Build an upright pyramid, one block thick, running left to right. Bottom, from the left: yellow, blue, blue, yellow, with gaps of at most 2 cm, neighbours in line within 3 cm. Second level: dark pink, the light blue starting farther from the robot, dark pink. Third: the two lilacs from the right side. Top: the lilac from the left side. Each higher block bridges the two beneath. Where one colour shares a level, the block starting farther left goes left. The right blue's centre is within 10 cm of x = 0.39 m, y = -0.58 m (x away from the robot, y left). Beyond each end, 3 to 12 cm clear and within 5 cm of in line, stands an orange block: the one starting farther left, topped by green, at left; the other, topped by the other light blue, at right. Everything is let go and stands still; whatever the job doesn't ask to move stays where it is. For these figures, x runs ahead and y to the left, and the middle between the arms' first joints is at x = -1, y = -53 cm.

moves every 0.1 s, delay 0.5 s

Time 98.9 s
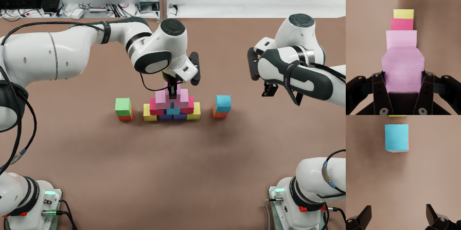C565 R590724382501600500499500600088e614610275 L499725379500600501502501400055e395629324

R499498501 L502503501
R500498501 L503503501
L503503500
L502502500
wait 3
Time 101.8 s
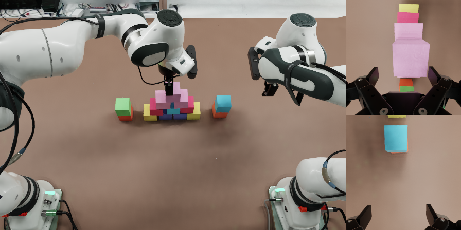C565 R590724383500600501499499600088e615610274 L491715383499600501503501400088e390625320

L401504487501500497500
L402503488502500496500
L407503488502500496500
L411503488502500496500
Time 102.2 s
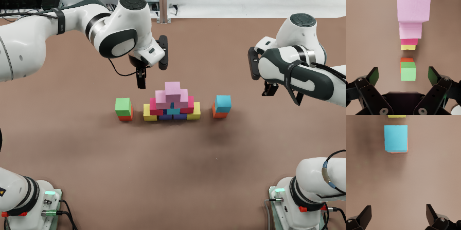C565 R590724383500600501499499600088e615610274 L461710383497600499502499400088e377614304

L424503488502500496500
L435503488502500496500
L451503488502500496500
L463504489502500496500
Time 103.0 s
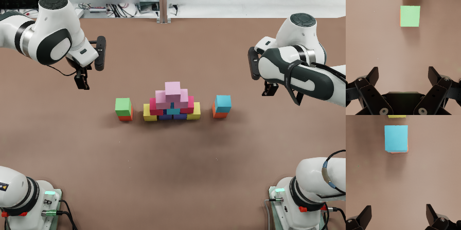C565 R590723383500600500498500600088e615610274 L414709382496600499502499400088e365609280

L496503493502500496500
L496503493502500496500
L496503493501500496500
L495503493501500496500
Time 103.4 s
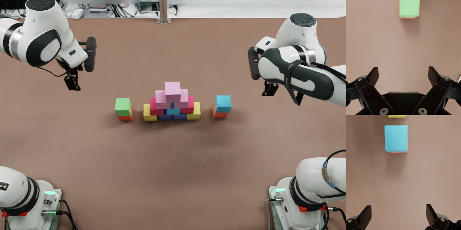C565 R590723383500600500499500600088e615610274 L411710381496600499502499400088e363609277

L495503493501500496500
L495503493501500496500
L495503493501500496500
L495503493501500496500
L495503493501500496500
L496502494
L498500496
L500500497
hold
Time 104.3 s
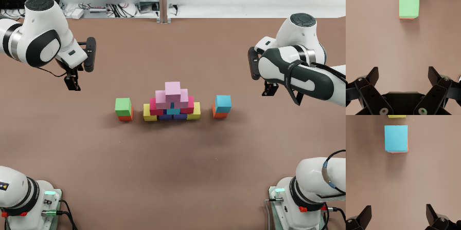C565 R590723383500600500498500600088e615610274 L411710381498600499502499400088e363610276

L502501499
L502501500
L502501500
hold
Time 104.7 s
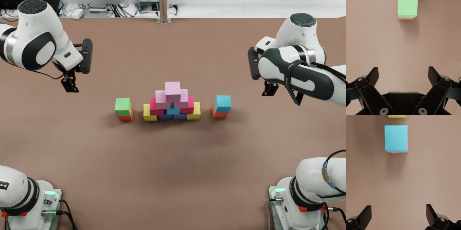C565 R590723383500600500499500600088e615610274 L409710380500600499502499400088e363610274

hold
hold
hold
hold
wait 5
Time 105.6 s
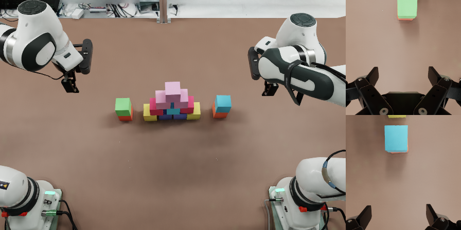C565 R590723383500600500499500600088e615610274 L410710380500600500502500400088e363610274

hold
hold
hold
hold
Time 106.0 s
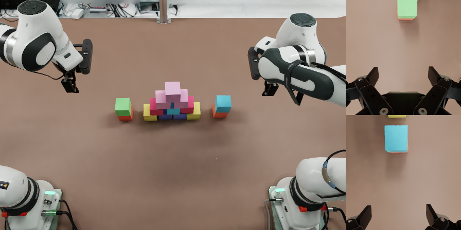C565 R590723383500600500499500600088e615610274 L410710380500600500502500400088e363610273

done
